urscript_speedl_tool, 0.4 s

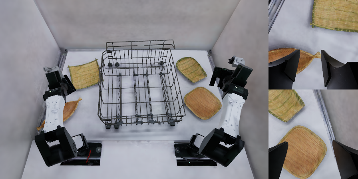R 481 723 504, 26 55 79, 96 -7 -27, 91. L -377 805 496, -25 69 68, 87 -14 47, 44. Camera 952, 1 85 53, 100 -1 0

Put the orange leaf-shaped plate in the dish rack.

speedl(in_tool([0.000, 0.000, 0.000, 0.00, 0.00, 0.00]), a=5) # right
rq_move(1) # right
speedl(in_tool([-0.067, -0.082, -0.033, 0.37, 0.02, -0.88]), a=5) # left
rq_move(133) # left
